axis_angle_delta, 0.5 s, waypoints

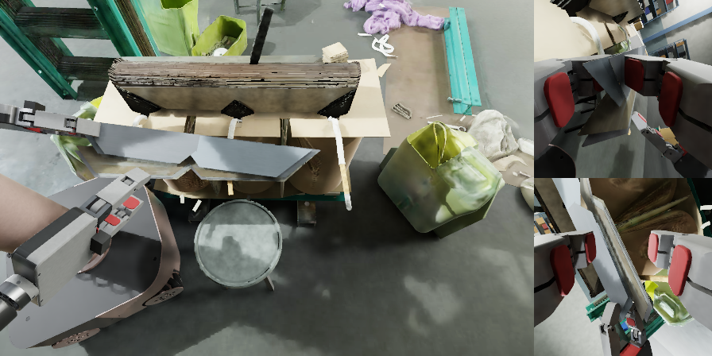R 330 -113 604, 59 64 -50, -58 -9 -81, 75. L 292 70 625, 87 -42 -26, 1 -51 86, 11. Camera 502 -482 1174, 16 42 -89, 90 -42 -3

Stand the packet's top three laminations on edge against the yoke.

right position: 2.6 0.8 3.5; rotation: 0.57 0.57 -0.59 57.5
left position: 0.4 -0.2 2.8; rotation: 0.74 -0.53 -0.42 32.3; gripper: 1.0
